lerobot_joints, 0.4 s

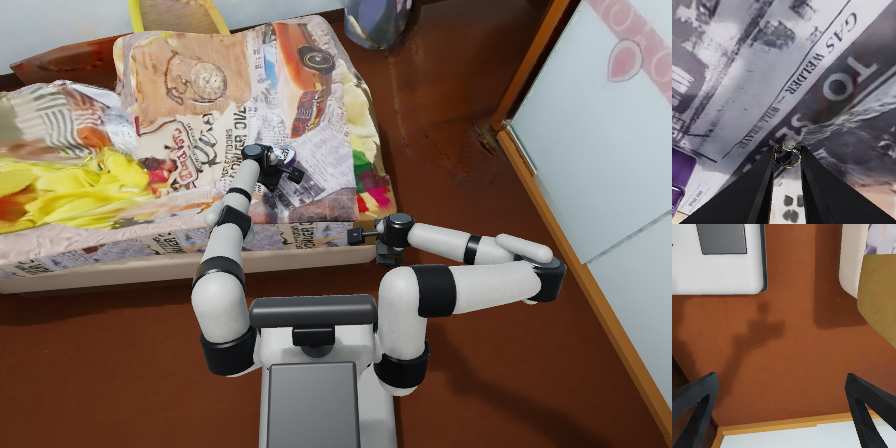R joints -53 73 -74 -142 -6 59 -58, 294 -180 118, -4 0 -100, 100 -2 -4, 89. L joints -48 2 -23 -34 -59 -9 -80, 573 157 20, -11 2 -99, -95 30 11, 18. Camera -156 -25 1171, 45 -2 -89, -3 -100 0
{"right_j1.pos": -53.2, "right_j2.pos": 73.1, "right_j3.pos": -74.5, "right_j4.pos": -141.8, "right_j5.pos": -5.9, "right_j6.pos": 59.1, "right_j7.pos": -58.3, "right_grip.pos": 99, "left_j1.pos": -47.7, "left_j2.pos": 2.0, "left_j3.pos": -23.1, "left_j4.pos": -34.2, "left_j5.pos": -58.8, "left_j6.pos": -9.1, "left_j7.pos": -80.5, "left_grip.pos": 20}

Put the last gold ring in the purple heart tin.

{"right_j1.pos": -53.2, "right_j2.pos": 73.1, "right_j3.pos": -74.5, "right_j4.pos": -141.8, "right_j5.pos": -5.9, "right_j6.pos": 59.1, "right_j7.pos": -58.3, "right_grip.pos": 100, "left_j1.pos": -56.5, "left_j2.pos": 0.5, "left_j3.pos": -34.2, "left_j4.pos": -22.6, "left_j5.pos": -46.4, "left_j6.pos": -10.8, "left_j7.pos": -76.4, "left_grip.pos": 16}
